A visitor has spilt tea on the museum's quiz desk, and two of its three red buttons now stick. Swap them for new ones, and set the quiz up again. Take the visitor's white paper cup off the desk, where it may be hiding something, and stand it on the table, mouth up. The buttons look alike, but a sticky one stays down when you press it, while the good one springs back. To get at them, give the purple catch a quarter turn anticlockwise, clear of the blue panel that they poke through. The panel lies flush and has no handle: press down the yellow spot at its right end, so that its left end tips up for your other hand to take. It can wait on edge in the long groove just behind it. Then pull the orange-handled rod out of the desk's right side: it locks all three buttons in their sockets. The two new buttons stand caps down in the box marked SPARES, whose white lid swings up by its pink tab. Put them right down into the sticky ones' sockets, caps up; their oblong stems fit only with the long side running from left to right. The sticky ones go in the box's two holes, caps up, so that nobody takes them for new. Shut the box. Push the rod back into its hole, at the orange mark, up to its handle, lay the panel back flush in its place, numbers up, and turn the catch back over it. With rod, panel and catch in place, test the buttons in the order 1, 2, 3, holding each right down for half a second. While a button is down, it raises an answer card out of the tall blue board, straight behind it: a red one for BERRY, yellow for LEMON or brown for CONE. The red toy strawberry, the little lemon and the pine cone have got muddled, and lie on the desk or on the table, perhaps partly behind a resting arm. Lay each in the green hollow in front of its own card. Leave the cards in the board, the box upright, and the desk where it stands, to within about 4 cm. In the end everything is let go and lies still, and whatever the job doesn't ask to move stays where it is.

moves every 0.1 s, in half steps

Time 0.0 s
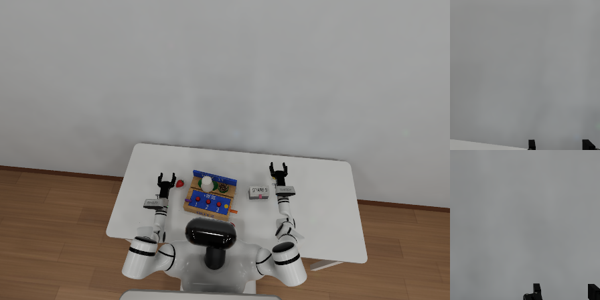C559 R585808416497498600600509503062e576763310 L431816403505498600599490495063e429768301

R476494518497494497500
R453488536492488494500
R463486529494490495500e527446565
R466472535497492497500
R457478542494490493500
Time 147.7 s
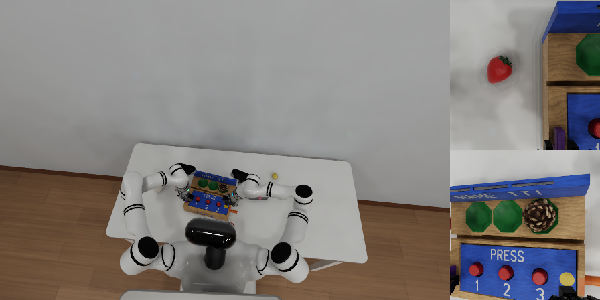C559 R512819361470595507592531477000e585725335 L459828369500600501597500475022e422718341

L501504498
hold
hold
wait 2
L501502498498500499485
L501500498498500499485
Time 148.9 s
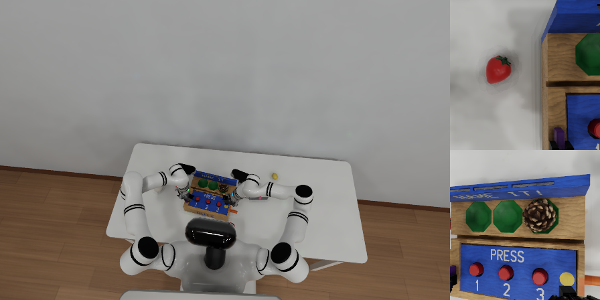C559 R512819361470595507592531477000e585725335 L460828369500600501595500469010e422718341

L498500499500572500500
L498500499499592502500
L498500499499604502500
L498500499500606500500
L498500499500606500500
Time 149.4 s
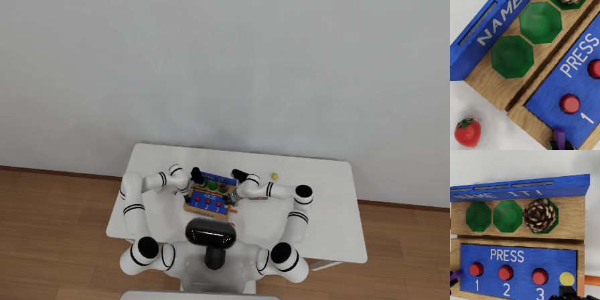C559 R512819361470595507592531477000e585725335 L460828368501600500543500410010e422718341

L497500501502594501500
L497500501502584501500
L497500501502560501500
L497500503500536500500
L497500503500518500500e497510497
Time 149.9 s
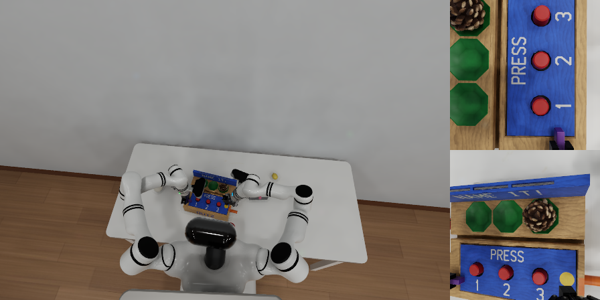C559 R512819361470595507592531477000e585725335 L460828368501600500477500403010e421718341

Le497510497
hold
L497500503
L497500503
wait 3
L497500501501500503516
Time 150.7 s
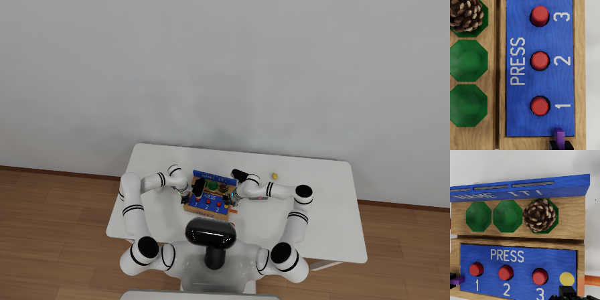C559 R512819361470595507592531477000e585725335 L459829368500600500476500403012e420719341

L497500501501500503516
L504500500501500498512
L507500499
hold
hold
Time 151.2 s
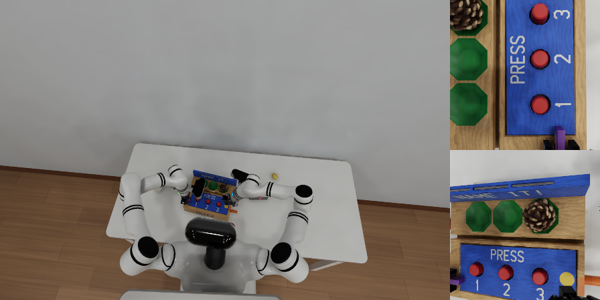C559 R512819361470595507592531477000e585725335 L459829368500600500476500403025e420719341

hold
L499470502
L497442503500496500500
L487448514504482495500
L477472521506470492500
R472502509510502498500 L471492520505466489500
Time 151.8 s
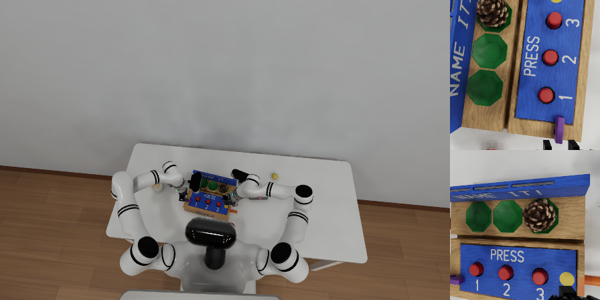C559 R512819362471595509592531476000e584725336 L457820370505600503490503401025e415713339

R442504517520506496500 L474498519505466489500
R440502506516498499500 L480500511505478494500
R438502505513496500500 L484500510504484495500
R438506516515502496500 L486500511503480493500
R423504515517500497500 L483502514503476493500
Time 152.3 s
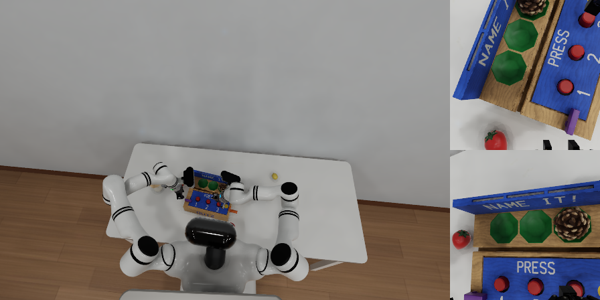C559 R498819366474594524592532476000e571727339 L453820374510599508512507401025e409713335

R444504507511500496500 L487502509502486495500
R446504508506500496500 L490502508504486495500
R438504516504500495500 L489502510505480494500
R422502517504500495500 L483504512503478493500
R446502508e431490497 L487504509502486495500
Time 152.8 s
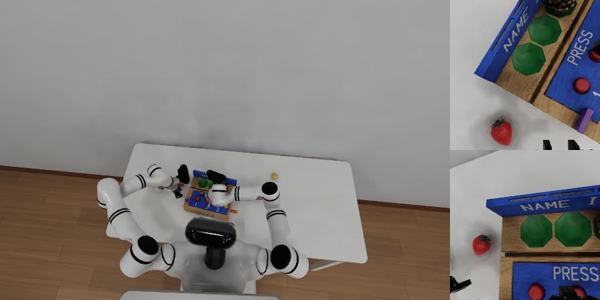C559 R483820370478593529593530477000e553728339 L451820376514598513527509404025e405714332

R445502506502500496500e431486493 L486506511502482495500
R438502516501502494500 L484508517503474493500
R438500511 L483506514503478493500
R468502498 L482510516504474491500
R493504497 L480514520505468489500
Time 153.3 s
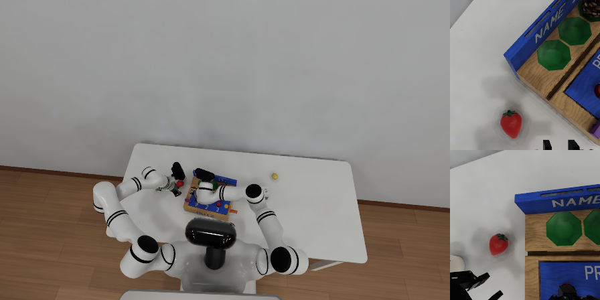C559 R473820373480593530593527476000e539726337 L448822380518597519548508413025e401716328

L477520522505466489500
L476522524505464489500
Re493486501 L479526521503464488500
Re493486501 L485528519503468488500
R498496505 L491518511501480492500
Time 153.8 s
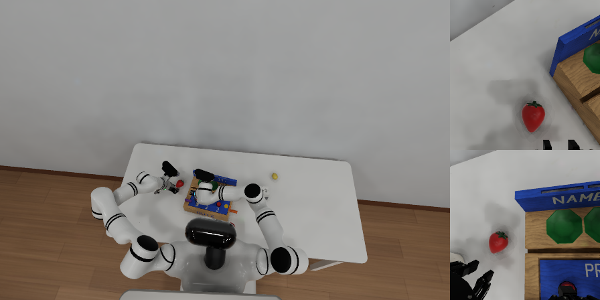C559 R473820372480594529593527477000e538725337 L442827386520594528572505431025e399720325

R500498504 L494516508501484494500
L492516512503480493500
L491518511502482495500
L495514506502488496500e500506500
L497512507501488494500
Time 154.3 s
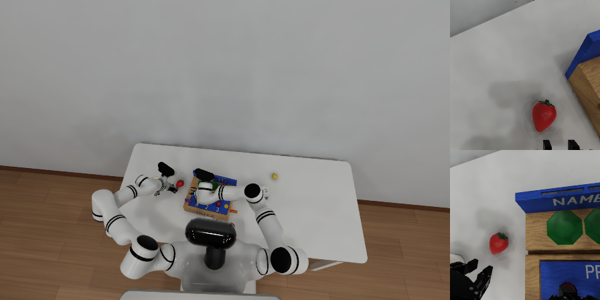C559 R473820373480594530593527476000e538724337 L440831388520592533582502443025e398723324

L496508509502488495500
L493510510502486495500
Re495486502 L495514506502488496500
Re495486502 L498510504499492497500
R497496501 L502504501
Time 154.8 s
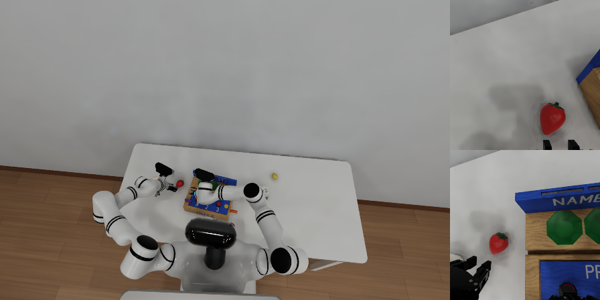C559 R473820373480593530593527476000e538723337 L439833390520591535587500451025e398725323

hold
R503504499
R501502498
hold
hold
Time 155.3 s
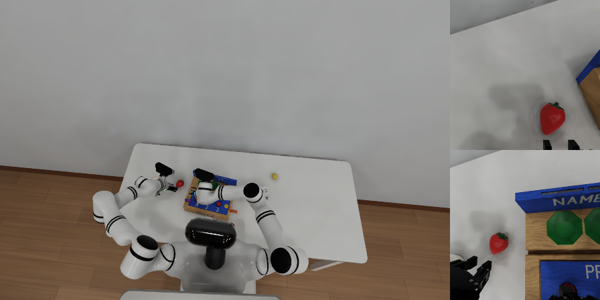C559 R473820373480594530593527476000e538723337 L439833390520591535587500451025e399725323

hold
hold
R500516500
R500528500
R502528496
R500524496
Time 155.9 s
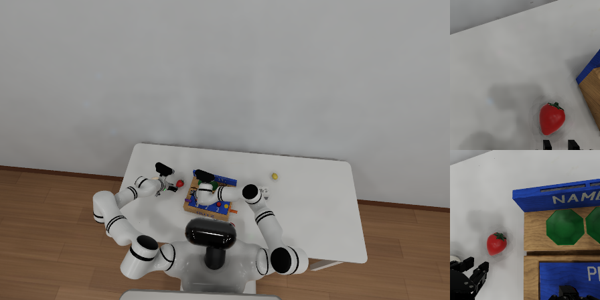C559 R473824373480593530593527476000e537725337 L439833390520591535587500451025e399725323

R500522496
R500520496
R500516496
R501514498e492496499
R502514496e492496499
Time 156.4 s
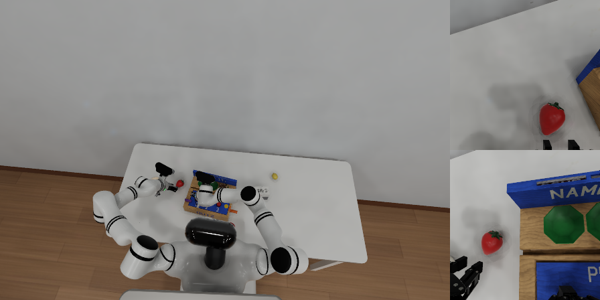C559 R473828373481593530593527476000e536727336 L439833390520591535587500451025e399725323

R498510499
R498512499
R500510496
R501508494
R501506494
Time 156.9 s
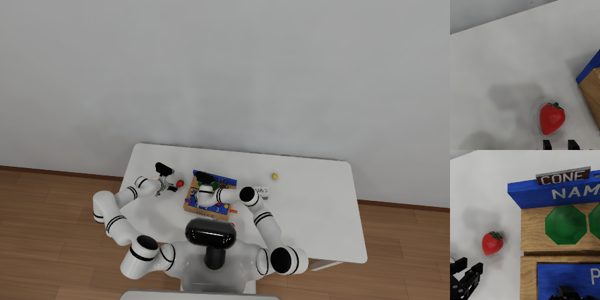C559 R473829374480593530593527476000e535727335 L439833390520591535587500451025e399725323

R501506494
R501506494
R501504494
R502504496
hold
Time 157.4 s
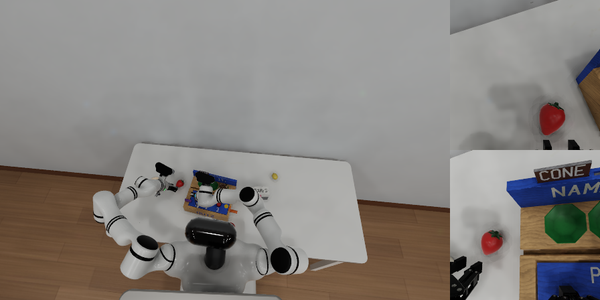C559 R473829373480593530593527476000e535727335 L439833390520591535587500451025e399725323

hold
hold
hold
hold
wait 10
R504478500
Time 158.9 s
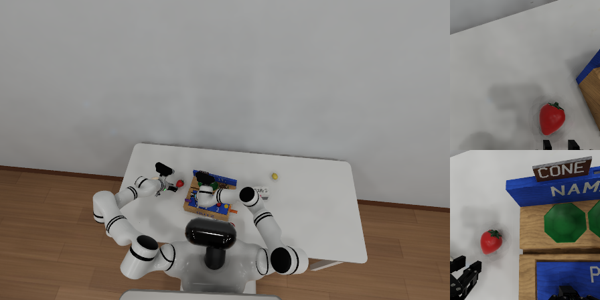C559 R473829372481594529593527476000e536727336 L439833390520591535587500451025e399725323

R508454497
R532458497
R549476498
R555490499
R531490503
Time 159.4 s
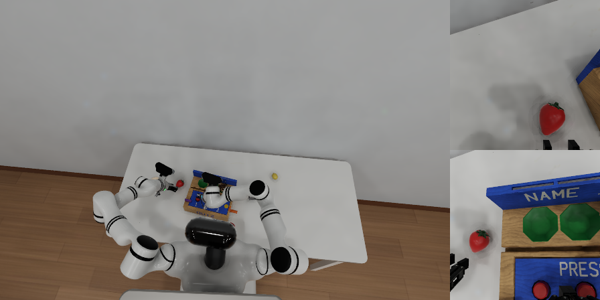C559 R482824369481594529593526476000e545721340 L439833390520591535587500451025e399725323

R523498504e519486506
R520504500e517490506
R518504499
R513504501
R509502504
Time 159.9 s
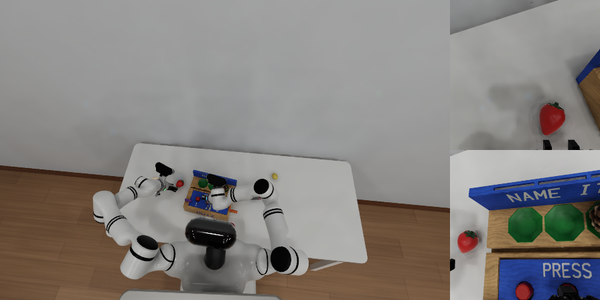C559 R487826368481594529594526476000e548720341 L439833390520591535587500451025e399725323

R500502504
R496506505
R496510505
R496510505
R496510505
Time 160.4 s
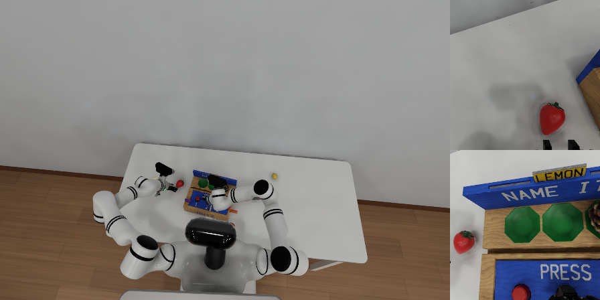C559 R488829369481594529593526476000e549722341 L439833390520591535587500451025e399725323

R497504503
R497500503
R497498503
R497498503
R497498503
R497498503
R497498503
R497498503
R497498503
R497498503
R497498503
R497498503
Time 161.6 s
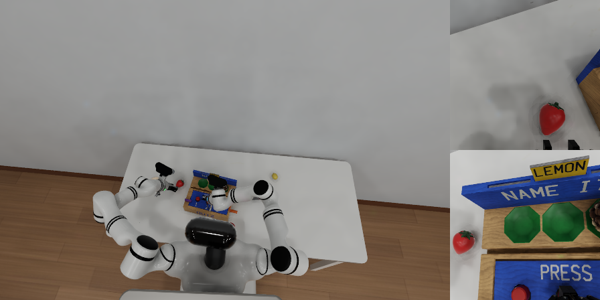C559 R488829369481594529593527476000e549723340 L439833390520591535587500451025e399725323

R502476501
R506454501
R532458497
R549476498
R554492496
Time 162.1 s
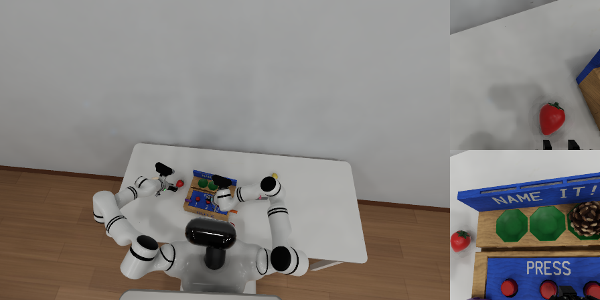C559 R495824366481594529593526476000e555718342 L439833390520591535587500451025e399725323

R533492500
R524500500
R519506502
R520510500
R513506500
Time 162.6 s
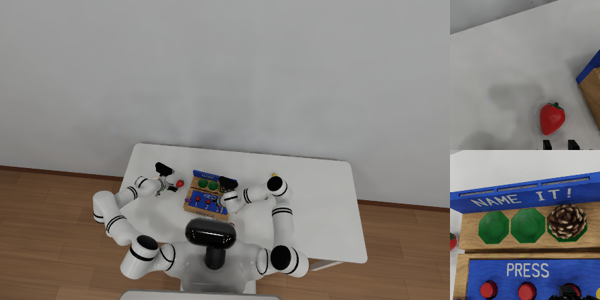C559 R501826365481594529593526476000e561718342 L439833390520591535587500451025e399725323

R508502501
R500502504
R496506505
R496508505
R495510502
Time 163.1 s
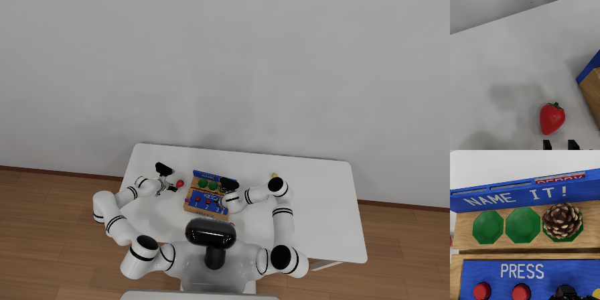C559 R502828365481594529593526476000e562720342 L439833390520591535587500451025e399725323

R497510503
R497506503
R497500503
R496498505
R497498503
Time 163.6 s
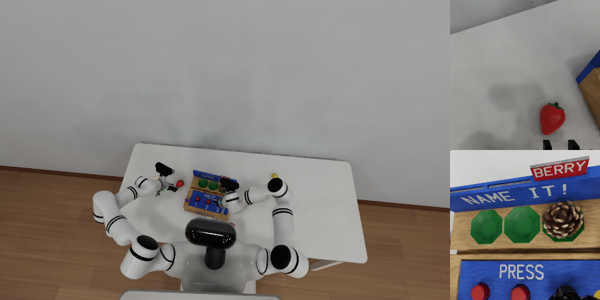C559 R502829365481594529593527476000e562720342 L439833390520591535587500451025e399725323

R497498503
R497498503
R497498503
R497498503
R497498503
R497498503
R497498503
R497498503
R497484503
R497470503
R496458505
R495454506
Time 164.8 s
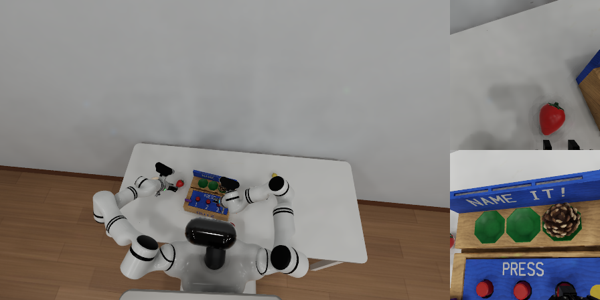C559 R502825364481594529593526476000e563718342 L439833390520591535587500451025e399725323

R496468509
R496484509
R496492505
R496494505
R496494505
R496494505
R496494505
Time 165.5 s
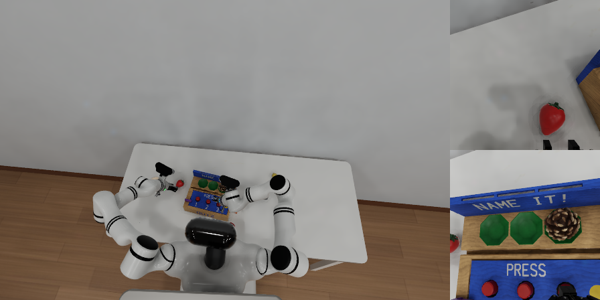C559 R502822365481594529593526476000e563715342 L439833390520591535587500451025e399725323

R497496503
R497498501
hold
hold
R504498506508498493540 L505504509500506500536
R509498513516496485540 L509508515500512500536
